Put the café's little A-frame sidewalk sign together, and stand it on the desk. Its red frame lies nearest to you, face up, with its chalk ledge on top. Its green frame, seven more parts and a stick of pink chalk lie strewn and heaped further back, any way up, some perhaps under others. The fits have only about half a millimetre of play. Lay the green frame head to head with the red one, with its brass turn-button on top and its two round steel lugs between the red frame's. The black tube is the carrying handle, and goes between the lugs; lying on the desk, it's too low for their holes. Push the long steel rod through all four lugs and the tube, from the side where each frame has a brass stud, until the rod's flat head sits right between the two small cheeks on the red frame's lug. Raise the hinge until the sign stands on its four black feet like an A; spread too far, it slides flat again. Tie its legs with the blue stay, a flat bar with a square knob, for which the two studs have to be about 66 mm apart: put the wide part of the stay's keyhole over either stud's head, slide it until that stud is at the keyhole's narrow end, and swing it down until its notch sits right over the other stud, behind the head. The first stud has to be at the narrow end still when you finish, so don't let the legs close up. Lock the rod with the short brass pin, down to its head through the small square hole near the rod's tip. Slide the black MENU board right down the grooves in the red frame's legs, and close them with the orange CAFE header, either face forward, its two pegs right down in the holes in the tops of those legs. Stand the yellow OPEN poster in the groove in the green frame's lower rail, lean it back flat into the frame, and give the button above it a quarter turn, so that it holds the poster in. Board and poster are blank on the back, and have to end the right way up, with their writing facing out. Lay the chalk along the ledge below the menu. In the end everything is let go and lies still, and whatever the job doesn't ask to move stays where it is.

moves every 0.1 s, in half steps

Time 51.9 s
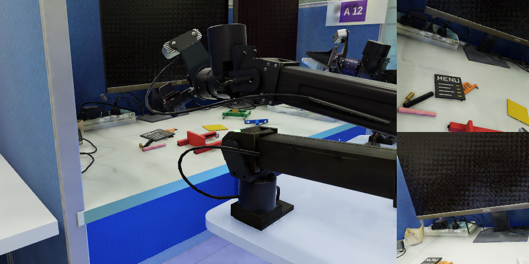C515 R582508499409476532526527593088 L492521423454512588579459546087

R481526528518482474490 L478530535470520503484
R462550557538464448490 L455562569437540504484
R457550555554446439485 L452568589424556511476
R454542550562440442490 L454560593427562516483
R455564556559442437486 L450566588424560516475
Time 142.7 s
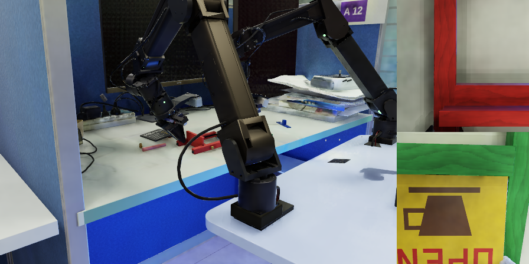C515 R530561478506600501556498417066 L492565466544586524552497415013

R506496506501502502490
R506498506499500498490
R506496506498500496490
R506496508
R506496508498500496490
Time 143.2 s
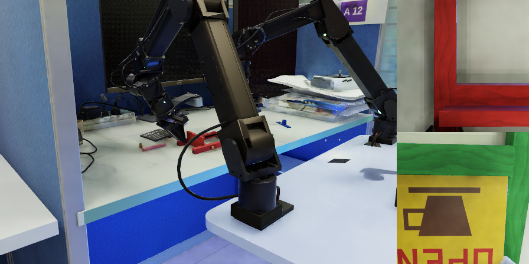C515 R530561478506600499555496417066 L492565466544586524552497415013

R506496508497498495490
R507496505502498499490
R506496503508500502490
R506496503507502501490
R506496506
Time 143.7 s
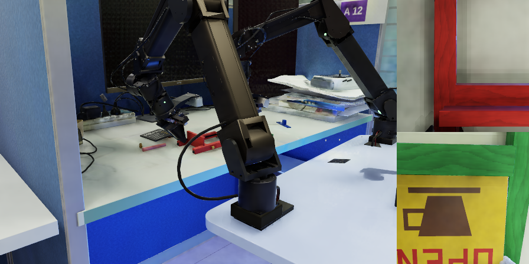C515 R530561478506600499555496417066 L492565466545586524552496415013

R506494506
R506494506
R506494506
R506496506
R506496506
R506496506
R506496506
R506496506
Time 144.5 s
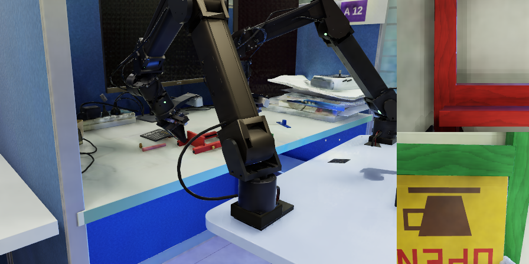C515 R531561478506600500555497416066 L492565466545586524552496415013

R505498504
R505498504
R503500505
R503500505
R504500503
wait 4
R501502502500498500515 L497502499501500502514
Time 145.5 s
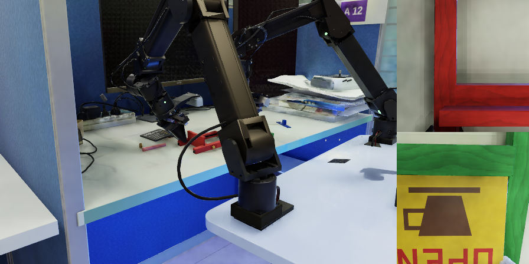C515 R531561479506600501555497416067 L492565466545586524552496415014

R501502502500498500515 L497502499501500502514
R499500498498500501512 L498500501500500500511
R476500485492500511500 L515492508503502494500
R475500484492500511500 L517494507503502494500
R483500489495500507500 L512496505503500494500
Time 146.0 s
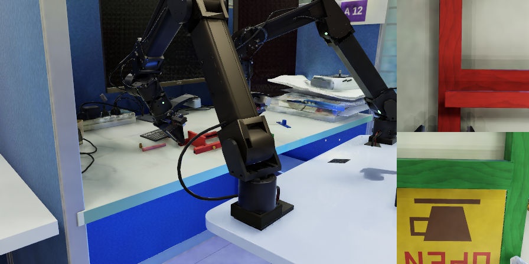C515 R532561480508600502555498417080 L490566465543587524553497415026

R490500494 L508498502
R496474497497502504500 L503474501
R500448500496504502500 L500452500502502499500
R521422518497506504494 L505438502502508504500
R542414536496508505494 L512440501501514506500
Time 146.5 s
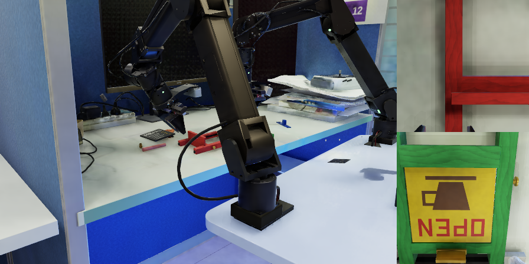C515 R533550481503600500553498415076 L491558466544586524551498414026

R565416558494514506486 L537452505500540516500
R576424570495516507489 L556460511499562528500
R585442579494516510482 L569470515499578532500
R587458585494516514486 L567480514498582535500
R588488589492518515480 L560492511498582535495
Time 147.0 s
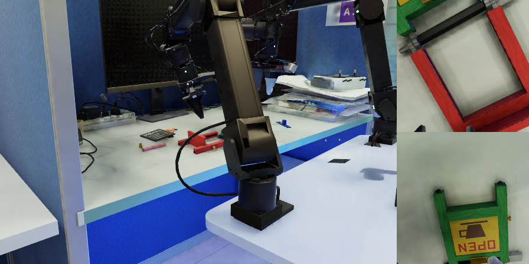C515 R553534499494600495540498408049 L507549471532594505500506400025

R585510591493518517486 L561496513499582537495
R580538586495516516485 L560502515499582537495
R576556582495514516491 L560506518499582537500
R560568570495512516500 L555514518501582536500
R547572559497508515500 L554518521501580536500
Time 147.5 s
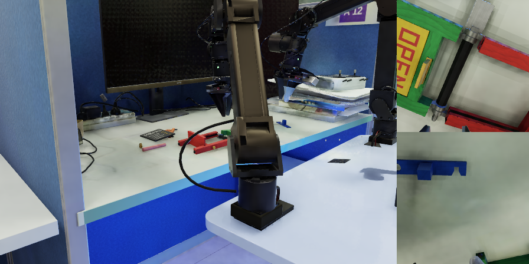C515 R574546518482598491524496403031 L525550474505600494437498422020

R531570545499504512500 L547524520501570531500
R524568537500504509500 L539528518502560529500
R510542522498502505500 L515518510501536518500
R500516509 L495510507501514511500
R495504503 L488504502
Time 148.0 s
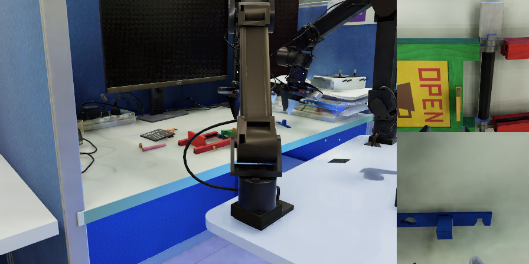C515 R579556524478597491522496402031 L533554476490599496416490447020

R496504502 L489502501
R498504501 L492500502
R498504501 L492500502
L496500500
hold
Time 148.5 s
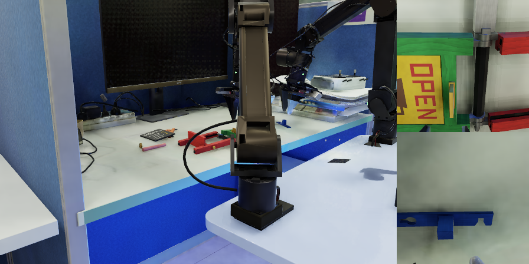C515 R578556524477597491522496403031 L531554476489599496416488447020

hold
hold
L499506498499500498500
L500512496
L500510496500500496500
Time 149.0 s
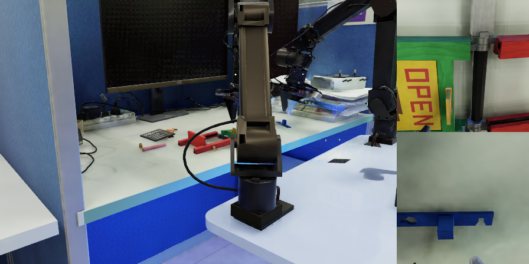C515 R578556524477597491522496403031 L531556475489599495416488447020

L500508496
L503508496502502495500
L503506496
L502508499
L502508499500500496500
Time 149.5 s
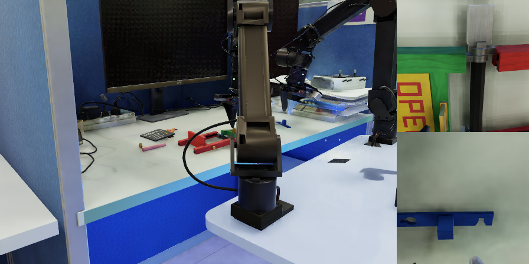C515 R578556524477597491522496403031 L531559474490599495416489447020

L503506501
L504510500
L502516499
L502518499
L503510501
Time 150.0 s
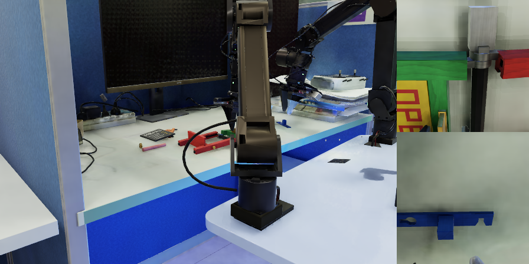C515 R578556524477597491522496403031 L531561474491599495416490447020

L503506501
L504502498499500498481
L504502498499500498481
L504504498499500498493
L502504499
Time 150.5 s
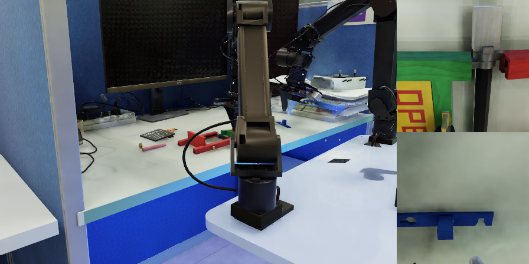C515 R578556524477597491522496403031 L531561475491600495416490447003

hold
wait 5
L500502500501464502498
L498502501505426504498
L498502501507404505498
L497502499507398505498
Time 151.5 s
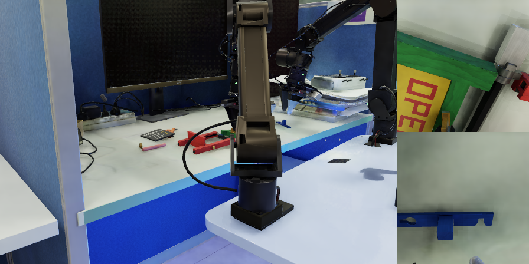C515 R578556524477597491522496403031 L531561475492600495445491417003

L497502499507398505498
L497502499506398503498
L497502499506398503498
L498502496505398504498
L498502496505398504498
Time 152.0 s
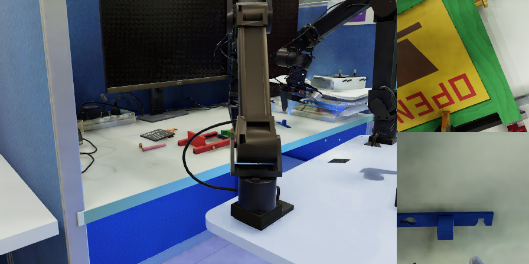C515 R578556524477597491522496403031 L530561477494600495519496402003

L498502496505398504498
L498502496504434503498
L498502496501468502498
L498502496498490501498
L498502496
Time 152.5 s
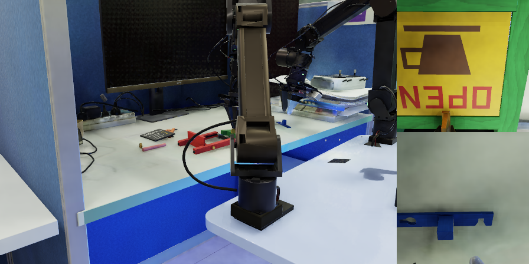C515 R578556524477597491522496403031 L529561477494600495552498415003

L498502496
L498502496
L498502496
L498502496
L498502496
L498502496
L498502496500498500514
L498502496498498501514
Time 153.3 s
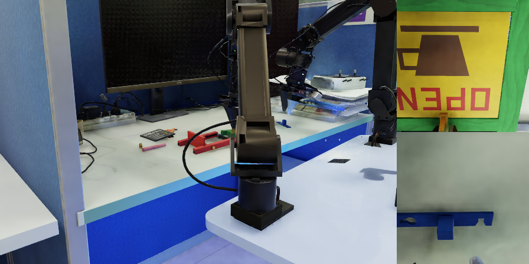C515 R578556524477597491522496403031 L529562476495600493553497415010

L499500498499498503510
L498492505
L497492504
L497494504
L500494504
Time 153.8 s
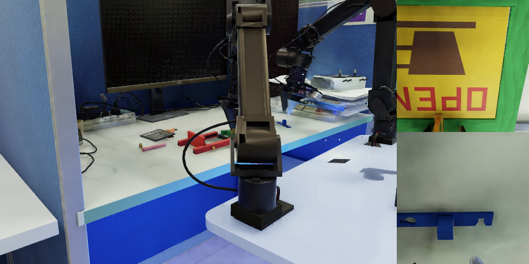C515 R578556524477597491522496403031 L529562476494600492554497416015

L498470505504498500500
L497446506504496498500
L460458506506468494515
L428484505507440492515
L399502506509416491525
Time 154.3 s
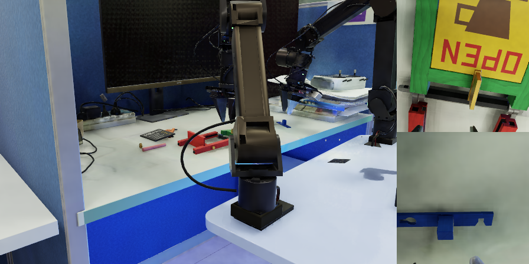C515 R578556524477597491522496403031 L520555478498600497573499431033

L397506512511408492518
L399504515515406490526
L401504519515404490518
L399506518514404488526
L399508518514404488518
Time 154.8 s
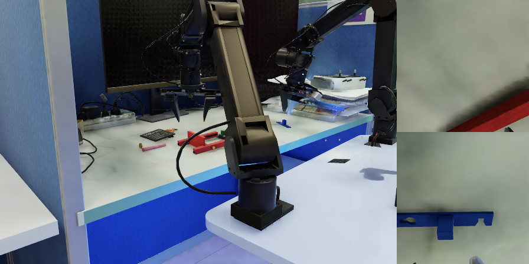C515 R578556524477597491522496403031 L493555481503600509600497501075

L398510516514404488516
L396508517515404490509
L407508518513414491505
L418508517513424491500
L456506512508456494500
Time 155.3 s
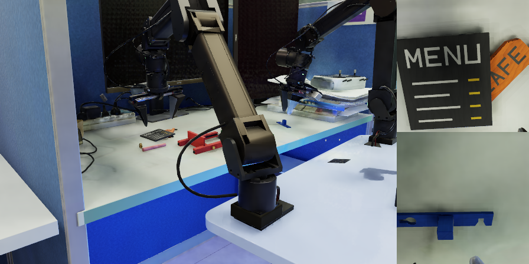C515 R578556524477597491522496403031 L470556482500598520577488562087

L485504506503482496500
L502504504
L503506501
L501508502
L500508500
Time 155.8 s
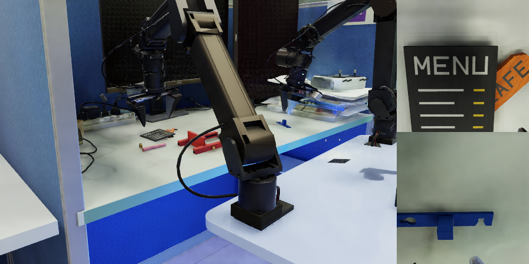C515 R578556524477597491522496403031 L469557483500598520574487566087

hold
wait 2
L499506503
L498512505499498503500
L498514505498498505500
L498514505
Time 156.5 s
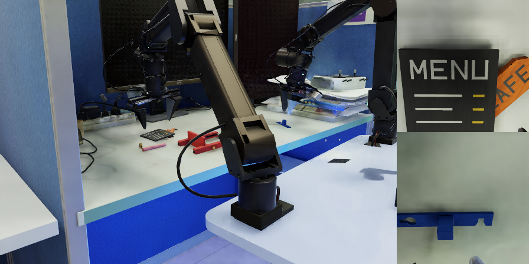C515 R578556524477597491522496403031 L469559484499598520574487566087

L497514506498500505500
L494514506
L497514506
L497512506498500505500
L497510506
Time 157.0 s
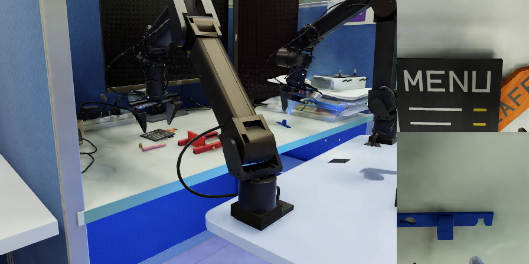C515 R578556524477597491522496403031 L469562485497598519574490566087

L497510506
L496514505
L496514502
L496516502
L496516502
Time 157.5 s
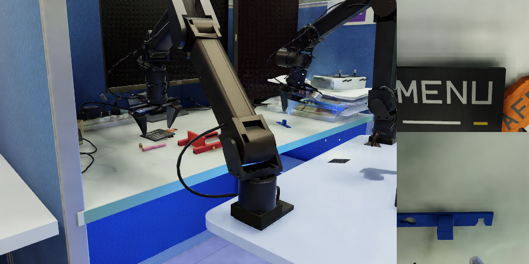C515 R578556524477597491522496403031 L469565485497598519574490566087

L496514502
L498512501
L498514501
L497514499
L497514499
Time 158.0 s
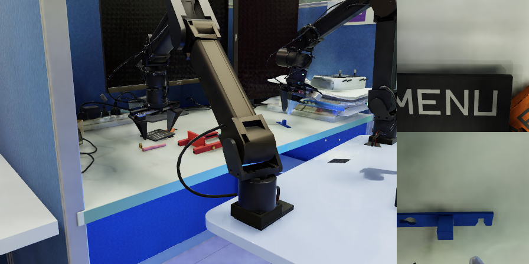C515 R578556524477597491522496403031 L469568485496598519574490566087

L497510499
L500500500
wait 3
L499504498
L499504498
L500504500
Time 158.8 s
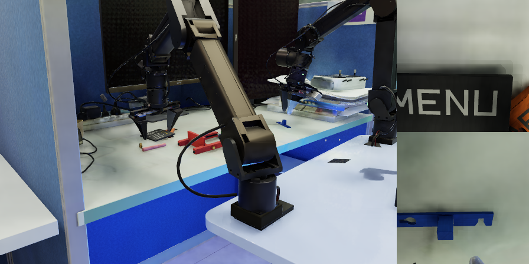C515 R578556524477597491522496403031 L469568485495598519575491566087

L499504498
L499504498
L500504500
L500504500
L499504498
L499504498
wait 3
L502500499498500501500
L502496499496498505500
L501496497496498505460
L501496497497500504460
L498496496499500503460
L498496496498500501460
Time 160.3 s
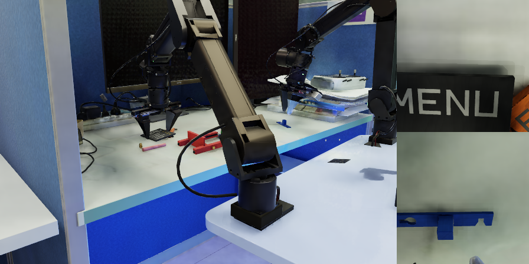C515 R578556524477597491522496403031 L469568486494598518574492567073

L498496496498500501460
L498496496
L499496498
hold
hold
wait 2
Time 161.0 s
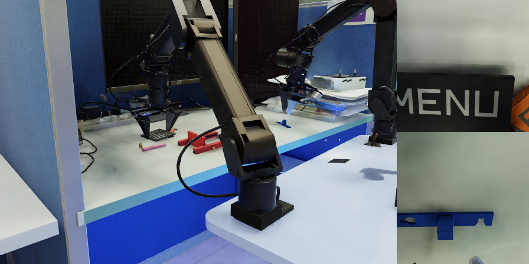C515 R578556524477597491522496403031 L469568485494598517574493567073

hold
L498474501
L500450500499502503490
L498450492501514502490
L499460480500526500490
L496482463501558497490
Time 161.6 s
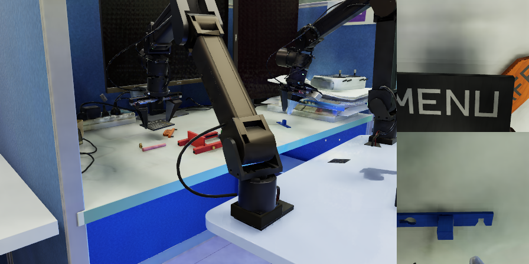C515 R578556524477597491522496403031 L469559483495598517582495557073

L492498447502584499490
L490504444504598500490
L491500450505604502490
L493500449505606502490
L498502445504606500490
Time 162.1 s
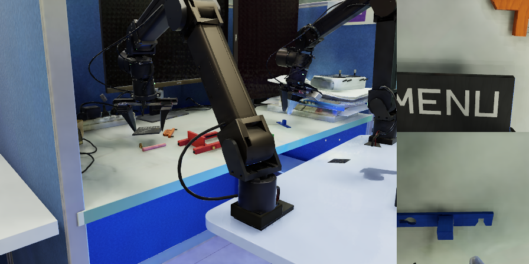C515 R578556524477597491522496403031 L466560468507599516599495488073

L500504441504606498490
L500504441504606498490
L497502440504606498490
L497502440503606496490
L499504439503606496490
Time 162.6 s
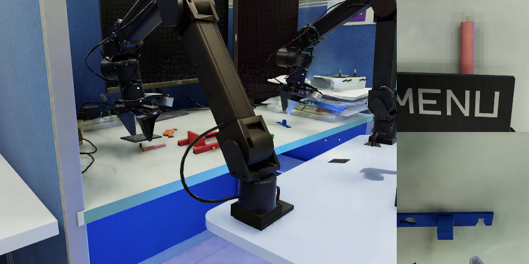C515 R578556524477597491522496403031 L465561454516599506560495420073

L499504439503604496490
L498504437501604497490
L496504437502604499490
L498506445502592499490
L497506456504578498490
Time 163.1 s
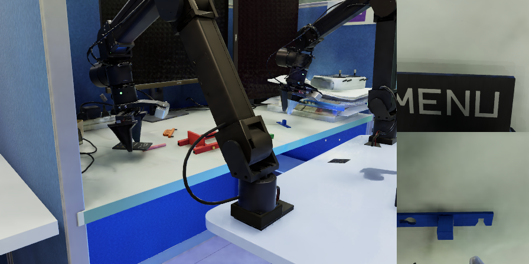C515 R578556524477597491522496403031 L463562439515599493489495401073

L500516475503550496490
L503526489501526497490
L504530498501510497490
L504532500
L505522502
